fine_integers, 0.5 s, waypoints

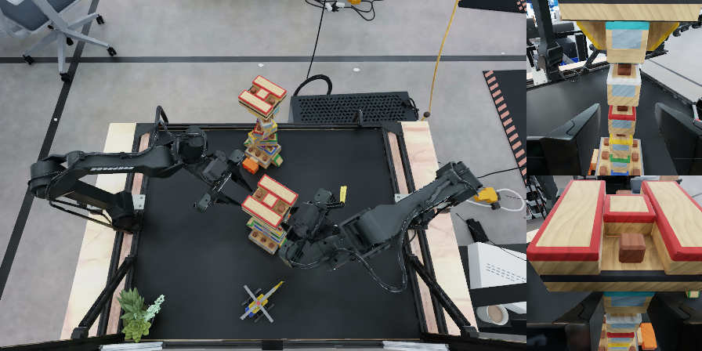R -74 -32 282, 50 72 -47, 82 -57 0, 31. L -8 71 242, -52 -82 -24, -85 53 2, 46. Camera -295 17 1010, 41 0 -91, 0 -100 0
-7435,-3166,28196,-20837,-10921,-12472,3122,-801,7090,24242,9230,-16199,6946,4554

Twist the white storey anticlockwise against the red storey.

-7439,-3170,28200,-20840,-10928,-12468,0,-887,5858,24820,8344,-15951,6876,4586
